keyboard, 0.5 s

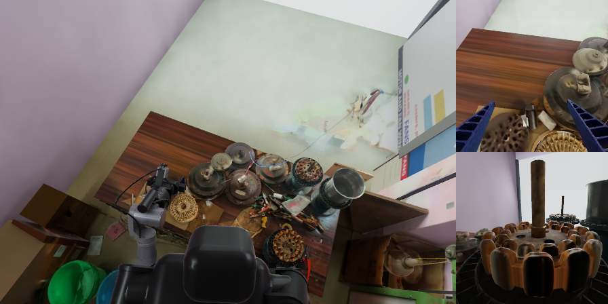R 262 1098 87, 0 -14 99, 100 0 0, 89. L -240 1057 389, 14 59 80, 98 1 -18, 103. Camera 1267, 2 90 44, 100 -2 0

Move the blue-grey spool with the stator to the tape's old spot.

R> f5 x6
